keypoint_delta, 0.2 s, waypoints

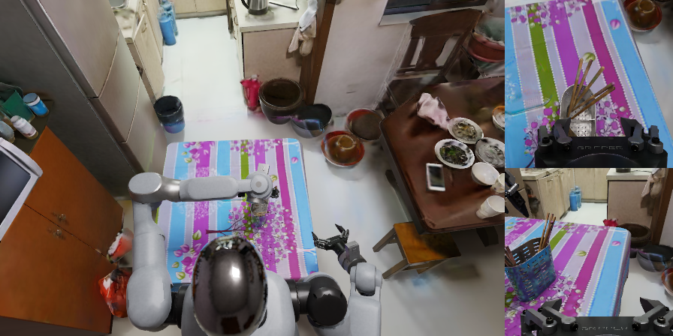R 278 1185 425, -26 56 79, 95 0 31, 102. L 45 1138 562, 13 92 37, 98 -5 -21, 70. Camera 1403, -1 86 52, 100 1 0

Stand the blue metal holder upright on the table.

done
